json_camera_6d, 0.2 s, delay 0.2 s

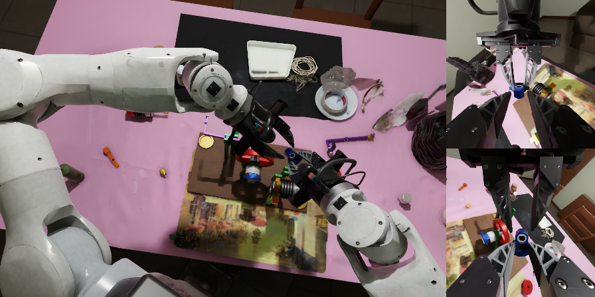R 172 27 699, -30 -45 84, 66 -73 -16, 20. L 138 0 686, 68 51 53, -67 73 15, 30. Camera 960, 0 -33 -95
{"right": {"position": [0.172, 0.027, 0.699], "rotation": [-0.686, -0.508, -0.521, 0.661, -0.734, -0.156], "gripper": 0.020}, "left": {"position": [0.138, 0.000, 0.686], "rotation": [0.306, 0.459, -0.834, -0.670, 0.727, 0.154], "gripper": 0.030}}

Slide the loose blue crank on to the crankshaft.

{"right": {"position": [0.172, 0.027, 0.699], "rotation": [-0.686, -0.508, -0.521, 0.661, -0.733, -0.157], "gripper": 0.000}, "left": {"position": [0.144, 0.001, 0.689], "rotation": [0.307, 0.460, -0.833, -0.667, 0.728, 0.156], "gripper": 0.031}}
